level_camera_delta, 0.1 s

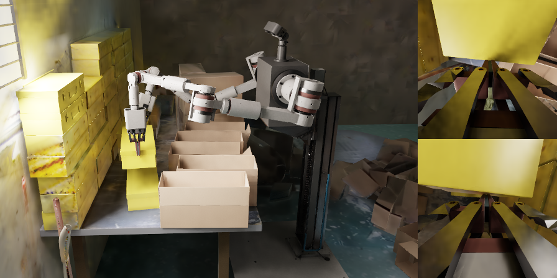R -368 657 1938, -28 91 -32, -91 -35 -22, 0. L -303 630 1566, 1 100 -3, 97 0 26, 0. Camera 922, 0 34 94, 100 0 0

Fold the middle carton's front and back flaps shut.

R501498497500498501500 L504499504500499500500
